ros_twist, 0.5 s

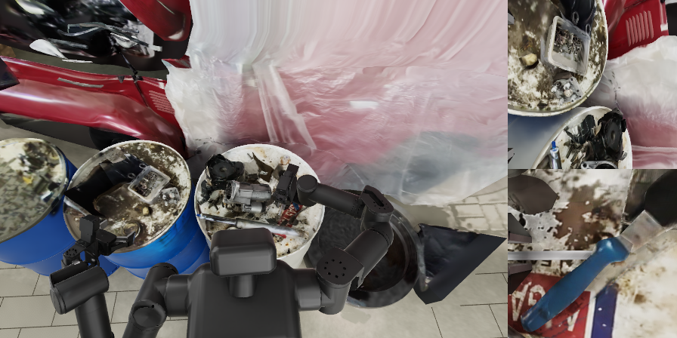R 413 -168 13, 1 0 -100, -42 -91 0, 21. L 261 424 231, 76 -31 -57, -39 -92 -3, 107. Camera -120 -28 1176, 53 -2 -85, -4 -100 -1

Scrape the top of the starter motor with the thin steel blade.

right_twist: {linear: {x: 0.002, y: 0.000, z: 0.004}, angular: {x: 0.00, y: 0.00, z: 0.00}}
right_gripper: {position: 0.000}
left_twist: {linear: {x: 0.000, y: 0.000, z: 0.000}, angular: {x: 0.00, y: 0.00, z: 0.00}}
left_gripper: {position: 0.107}
